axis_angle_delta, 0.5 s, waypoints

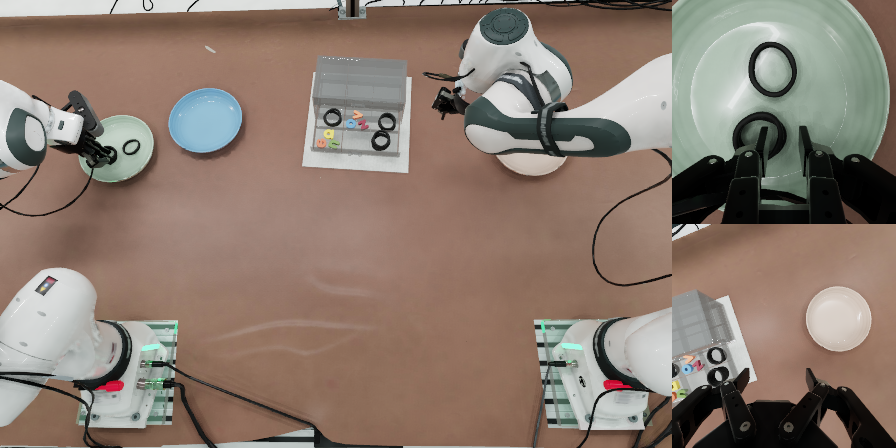R 492 -245 169, 15 -8 -99, -43 -90 1, 88. L 496 649 36, 12 -19 -97, -83 -55 1, 28. Camera -44 20 1046, 32 3 -95, 0 -100 -3

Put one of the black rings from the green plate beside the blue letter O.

right position: 0.0 0.0 0.0; rotation: -0.26 -0.65 0.72 0.1; gripper: 8.9
left position: 0.5 0.0 -0.6; rotation: 0.39 -0.38 0.84 1.0; gripper: 2.8
